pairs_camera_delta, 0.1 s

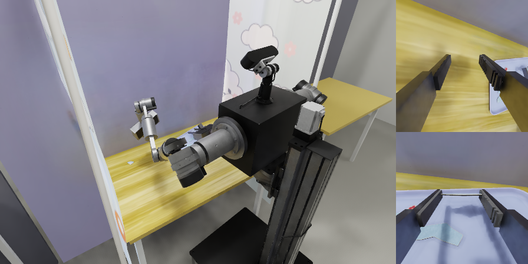R -37 -7 1606, -67 -5 74, 69 -40 60, 52. L -283 29 1413, 3 49 87, 67 -66 35, 39. Camera 940, 0 -83 -56

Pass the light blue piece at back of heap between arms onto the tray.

R: position x=+2 y=+3 z=+2 rotation rx=+0.2 ry=+0.1 rz=+0.1 grip=-11 | L: position x=-54 y=+64 z=-8 rotation rx=-10.7 ry=-13.0 rz=-5.7 grip=-1
